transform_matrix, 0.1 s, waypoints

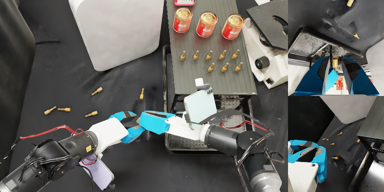R 290 -32 177, 43 77 -47, 43 -63 -64, 5. L 280 -9 158, 49 -49 -72, 74 67 5, 25. Camera 47 -20 886, 40 -1 -92, 1 -100 2
right matrix: 0.791 0.432 0.433 0.290 -0.077 -0.633 0.770 -0.032 0.607 -0.643 -0.468 0.177; gripper: 0.005
left matrix: -0.455 0.741 0.494 0.280 0.559 0.669 -0.490 -0.009 -0.694 0.053 -0.718 0.158; gripper: 0.025

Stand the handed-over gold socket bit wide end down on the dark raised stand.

right matrix: 0.793 0.426 0.435 0.290 -0.081 -0.635 0.769 -0.036 0.604 -0.645 -0.469 0.181; gripper: 0.000
left matrix: -0.444 0.752 0.487 0.275 0.561 0.657 -0.503 -0.006 -0.698 0.050 -0.714 0.162; gripper: 0.026
